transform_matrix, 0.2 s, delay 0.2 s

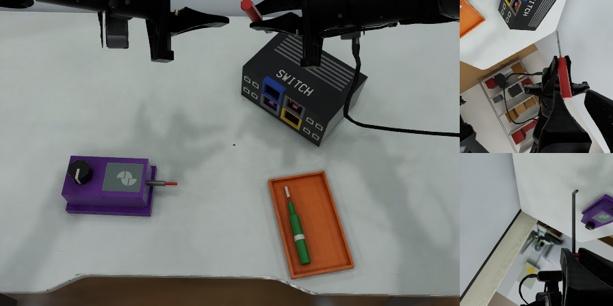R 429 -48 294, 28 82 -50, -86 -1 -50, 14. L 396 11 347, 28 -85 -45, 87 2 50, 32. Camera 1 0 707, 48 -1 -88, 0 -100 1
right matrix: 0.417 -0.864 0.282 0.429 -0.576 -0.011 0.817 -0.048 -0.703 -0.503 -0.503 0.294; gripper: 0.014
left matrix: 0.417 0.865 0.279 0.396 0.532 0.017 -0.847 0.011 -0.737 0.501 -0.453 0.347; gripper: 0.032

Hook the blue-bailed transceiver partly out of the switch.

right matrix: 0.413 -0.875 0.253 0.426 -0.550 -0.018 0.835 -0.045 -0.726 -0.484 -0.489 0.293; gripper: 0.000
left matrix: 0.420 0.870 0.259 0.393 0.516 0.006 -0.857 0.009 -0.746 0.494 -0.446 0.349
